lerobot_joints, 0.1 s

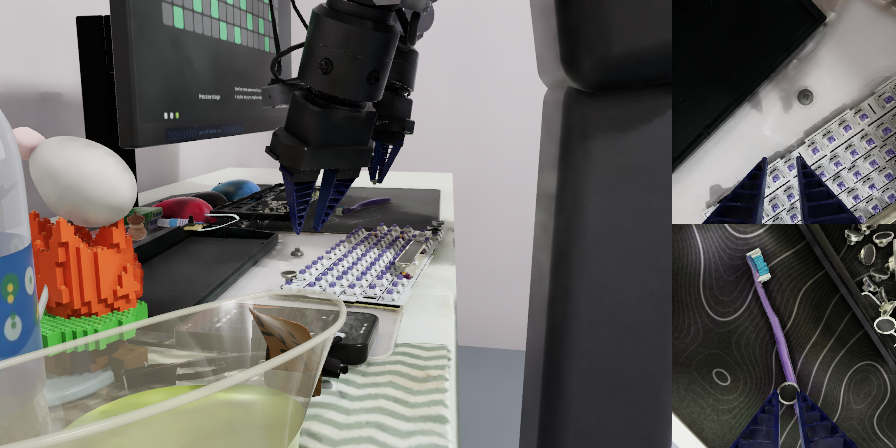R joints -39 -96 76 -115 -76 32 -108, 245 -373 53, 15 19 -97, 81 -59 1, 15. L joints -37 42 -63 -125 25 80 48, 273 52 52, 31 -23 -92, -65 -76 -2, 26. Camera 124 675 184, 18 -96 -20, -98 -18 0
{"right_j1.pos": -39.1, "right_j2.pos": -95.7, "right_j3.pos": 75.9, "right_j4.pos": -114.6, "right_j5.pos": -76.1, "right_j6.pos": 32.2, "right_j7.pos": -108.1, "right_grip.pos": 15, "left_j1.pos": -36.7, "left_j2.pos": 41.5, "left_j3.pos": -63.4, "left_j4.pos": -125.0, "left_j5.pos": 25.5, "left_j6.pos": 80.0, "left_j7.pos": 48.3, "left_grip.pos": 25}

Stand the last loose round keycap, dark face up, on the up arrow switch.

{"right_j1.pos": -33.8, "right_j2.pos": -93.7, "right_j3.pos": 70.2, "right_j4.pos": -123.9, "right_j5.pos": -63.7, "right_j6.pos": 37.4, "right_j7.pos": -98.9, "right_grip.pos": 9, "left_j1.pos": -51.0, "left_j2.pos": 28.2, "left_j3.pos": -62.0, "left_j4.pos": -106.0, "left_j5.pos": 42.9, "left_j6.pos": 88.3, "left_j7.pos": 58.3, "left_grip.pos": 30}
